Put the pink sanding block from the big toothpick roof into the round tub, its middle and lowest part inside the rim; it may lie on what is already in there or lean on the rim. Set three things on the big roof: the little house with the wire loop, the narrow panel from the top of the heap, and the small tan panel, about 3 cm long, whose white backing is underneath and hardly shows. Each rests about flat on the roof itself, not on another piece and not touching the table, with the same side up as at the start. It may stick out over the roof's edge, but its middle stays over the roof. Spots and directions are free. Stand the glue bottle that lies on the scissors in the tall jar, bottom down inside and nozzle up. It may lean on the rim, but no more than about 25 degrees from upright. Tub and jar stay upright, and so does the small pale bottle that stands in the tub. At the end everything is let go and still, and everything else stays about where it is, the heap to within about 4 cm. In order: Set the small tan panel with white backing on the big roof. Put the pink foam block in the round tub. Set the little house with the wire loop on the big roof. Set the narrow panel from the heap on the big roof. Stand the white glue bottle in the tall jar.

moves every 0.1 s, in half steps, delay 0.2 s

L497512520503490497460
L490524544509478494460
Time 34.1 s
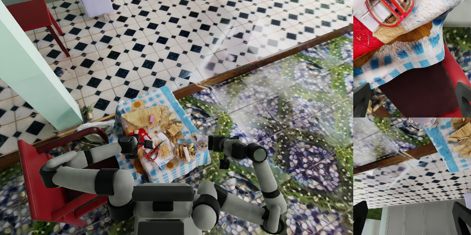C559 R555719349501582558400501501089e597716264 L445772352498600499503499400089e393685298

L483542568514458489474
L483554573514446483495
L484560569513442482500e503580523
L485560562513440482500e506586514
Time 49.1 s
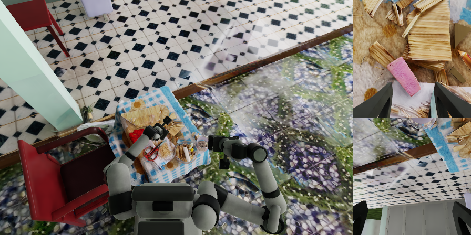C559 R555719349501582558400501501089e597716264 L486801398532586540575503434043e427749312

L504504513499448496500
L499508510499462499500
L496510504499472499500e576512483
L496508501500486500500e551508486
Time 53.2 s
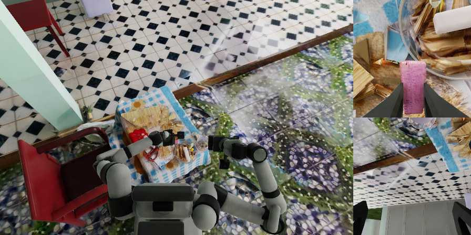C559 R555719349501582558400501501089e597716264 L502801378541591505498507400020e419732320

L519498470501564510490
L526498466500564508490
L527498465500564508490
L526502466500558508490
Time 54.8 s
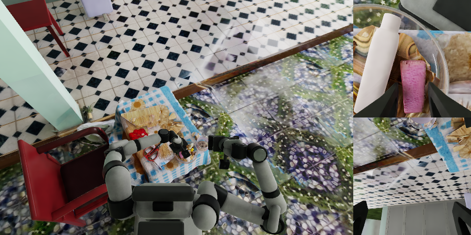C559 R555719349501582558400501501089e597716264 L512808362517595473415500448031e432726330

hold
hold
L500482500
L500462500500496500500
L507442510494472497500
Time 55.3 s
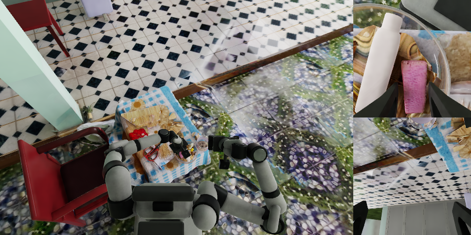C559 R555719349501582558400501501089e597716264 L512808362517595474415501448032e431726330

L511430523489452497500
L517444540486442494518
L524456547486440494518
L531472545486440491509
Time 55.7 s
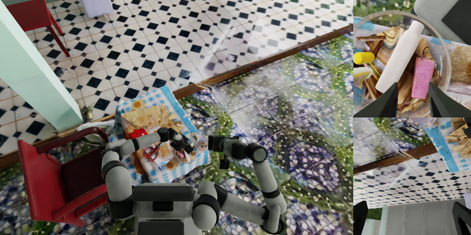C559 R555719349501582558400501501089e597716264 L515798365526593475430500429036e429724330

L544480538486442489500
L542486540486440489500
L541490541485440490500
L535500541485438490500
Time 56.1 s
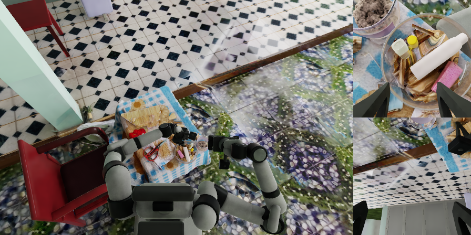C559 R555719349501582558400501501089e597716264 L520792376540590482468495405049e432728330

L538502541485438490500
L539506540483440489500
L541506541483440489500
L542512543483440489500
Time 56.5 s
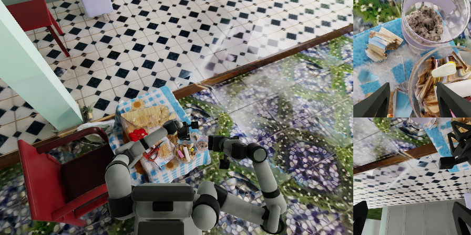C559 R555719349501582558400501501089e597716264 L525792385550586494507489401049e440735329

L545516543483440489500
L544522538485448490500
L542524534489456491500
L530524521492468494500
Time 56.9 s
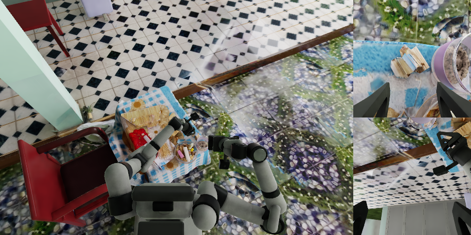C559 R555719349501582558400501501089e597716264 L532795398555583511552476418049e458743326

L521522507494480494500
L511512503499490496500
L503504500
hold
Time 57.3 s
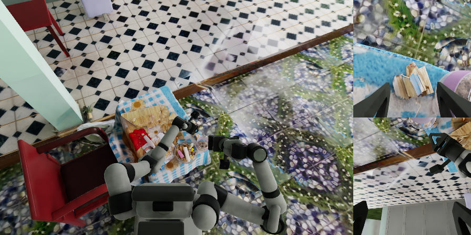C559 R555719349501582558400501501089e597716264 L536800402555582518567470432049e469744324

L501498504
L500498503
L500496503
hold
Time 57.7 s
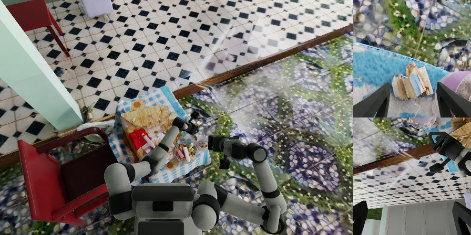C559 R555719349501582558400501501089e597716264 L537800402555581519568470433049e470745323

hold
L503516497497496500500
L509534492494494500500
L513546485493494499500
L514546483493496499500
L511534489
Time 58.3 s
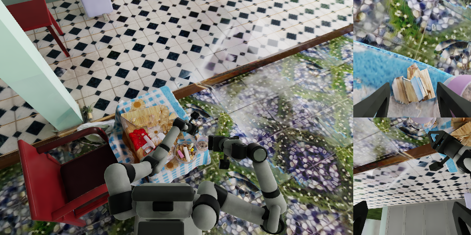C559 R555719349501582558400501501089e597716264 L537804402554582519570469435049e471745323

L511524492
L507514496
L503510494
L503506497500500500461
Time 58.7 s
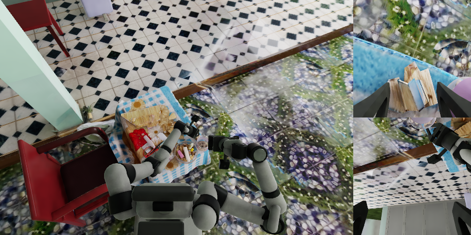C559 R555719349501582558400501501089e597716264 L539810400555582518570467437049e473745323

L501504499500500500461
L501502499500500500477
L501502499500500500487
L500502497500500500487
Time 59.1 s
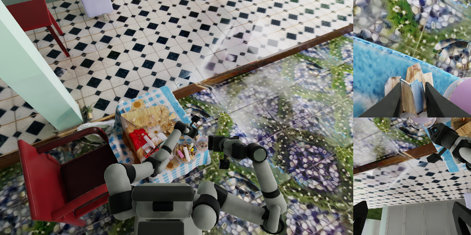C559 R555719349501582558400501501089e597716264 L539811400555582518570467437024e474745323

L500502497500500500487
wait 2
L499488504
L494474511
L477452525
L463434537
L428442546503496497490
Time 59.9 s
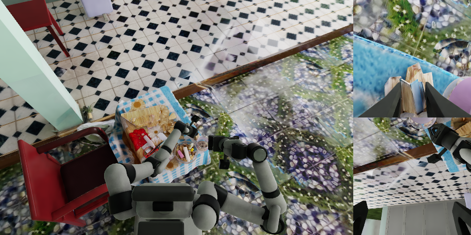C559 R555719349501582558400501501089e597716264 L539810400554582518571467438024e474745323

L396464549501494499490
L367488547499482501490
L368494543500476500490
L380490543501472499490
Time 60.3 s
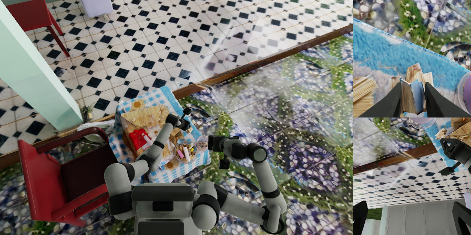C559 R555719349501582558400501501089e597716264 L525800408554582521572468439024e466744325

L382498537497468497490
L380502537500466497490
L378500539501466499490
L389502536501470499490
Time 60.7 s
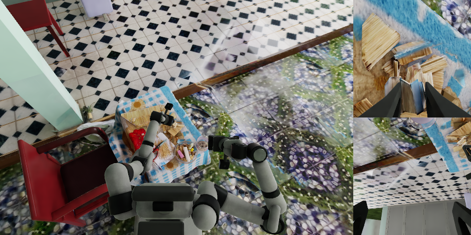C559 R555719349501582558400501501089e597716264 L495800419547582533585468458024e457747324

L397504538501474499490
L415504533501482499490
L425500532501486499490
L455506525501492499490
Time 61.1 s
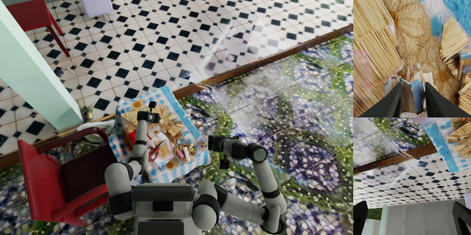C559 R555719349501582558400501501089e597716264 L473803424540582541592467476024e454747325

L477514517
L496514510
L499506507
L503494509504498499529
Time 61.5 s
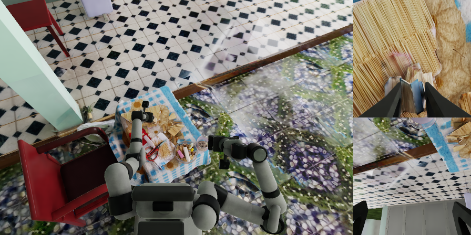C559 R555719349501582558400501501089e597716264 L461808428536583543593468483024e451743328

L504494504501498499529
L504492504501500499520e494496503
L503490506
L501492504
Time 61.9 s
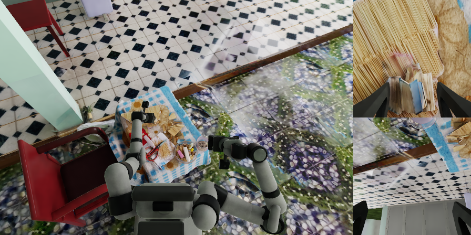C559 R555719349501582558400501501089e597716264 L461809428536582544593468484049e451743328

L501492504
L503492506
L501494504
L501498501
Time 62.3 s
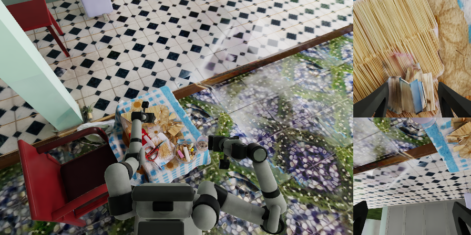C559 R555719349501582558400501501089e597716264 L461809428536582544593468484051e450743328

hold
hold
hold
L494482500
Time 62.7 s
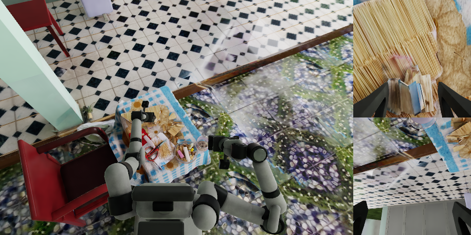C559 R555719349501582558400501501089e597716264 L461808429536582545593468484051e450743328

L487460501
L525442497503506506500
L572440485506512511500
L620466474507518518524
L627498467507518521524
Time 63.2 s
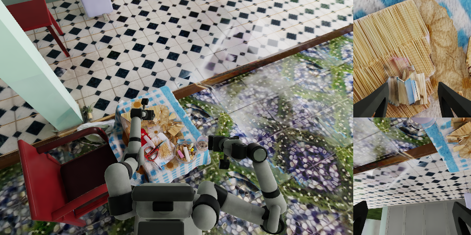C559 R555719349501582558400501501089e597716264 L464799429535582545594472480051e450744327

L629516463504518521512
L626516465506518523500
L619514472507516521500
L612522474506514517500
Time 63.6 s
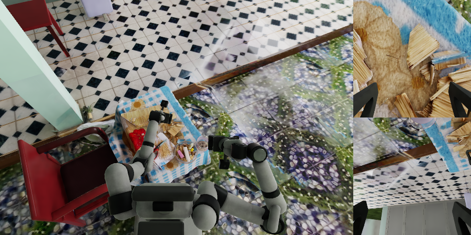C559 R555719349501582558400501501089e597716264 L487797423529585545593485467074e459748323

L576524483503508511500
L552522488501504507500
L520510497
L504504499
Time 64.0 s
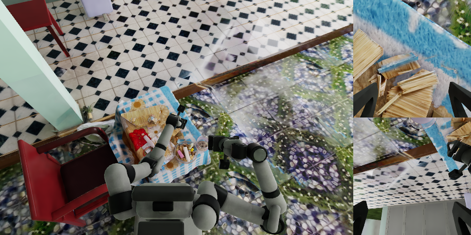C559 R555719349501582558400501501089e597716264 L510801418523586545590498457074e470747322

hold
hold
L497516503
L499532504500502500500
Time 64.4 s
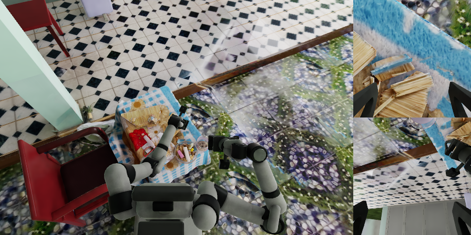C559 R555719349501582558400501501089e597716264 L512802417522587545590500457074e471746322

L499542499
L496538501500502500500
L499526504
L500520503
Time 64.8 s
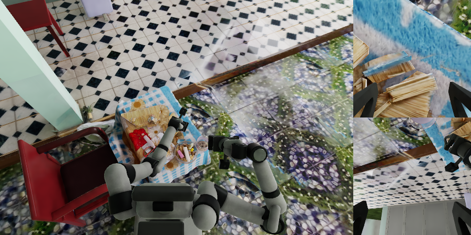C559 R555719349501582558400501501089e597716264 L512809417522587545590500456074e472746323

L500510503
L500502503
L500502503500500500476
L500502500500500500476
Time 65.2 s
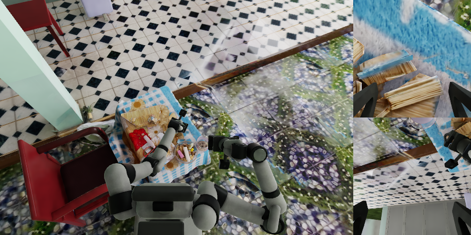C559 R555719349501582558400501501089e597716264 L512813418522586545589500455074e472745323

L501502499499500499488
L500502500499500499492
L500500500500500500492
L499502499500500500492
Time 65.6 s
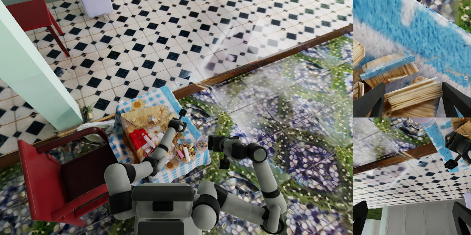C559 R555719349501582558400501501089e597716264 L512813418522586546590501455059e472745323

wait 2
L500480500
L500462500
L472438505500496500490
L445430504499492499490
L400444509499486499490
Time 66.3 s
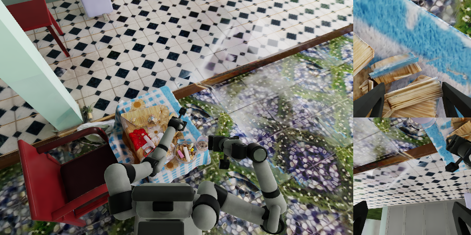C559 R555719349501582558400501501089e597716264 L511807419521586546590501456059e470746323

L374466506499482499490
L357484509499480501490
L359490510500480500490
L364502508499480499490
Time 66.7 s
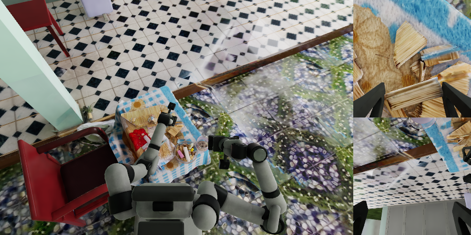C559 R555719349501582558400501501089e597716264 L494797420518586548593500464059e463749321

L363502512500478500490
L373514511500482500490
L381518513501484501490
L404530511500488500490
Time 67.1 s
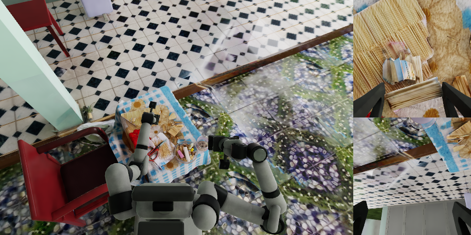C559 R555719349501582558400501501089e597716264 L461799422509587549598500481059e452752320

L425542507500492497490
L459544504501496499490
L480544503
L497530503
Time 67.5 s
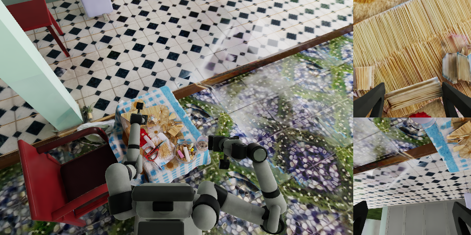C559 R555719349501582558400501501089e597716264 L444804423505587549599500489059e447751320

L503518503
L500502506501498499514
L500498503500498500511
L499496504501498501508
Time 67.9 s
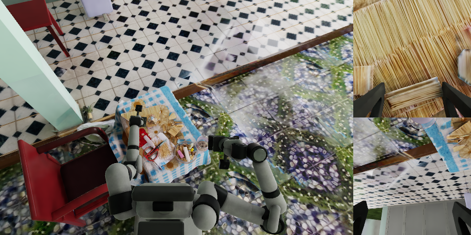C559 R555719349501582558400501501089e597716264 L441812423506587549599499489060e446751320

L499496504
L499498501
L496498501
hold
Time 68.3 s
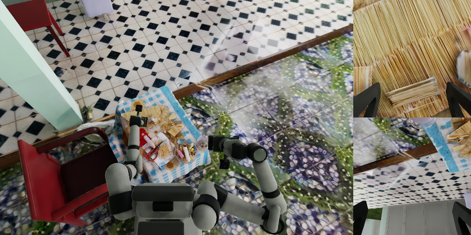C559 R555719349501582558400501501089e597716264 L442812424506587549599499489069e447751320

hold
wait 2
L501482499499508504500
L503466497497518508500
L511454483493538518500
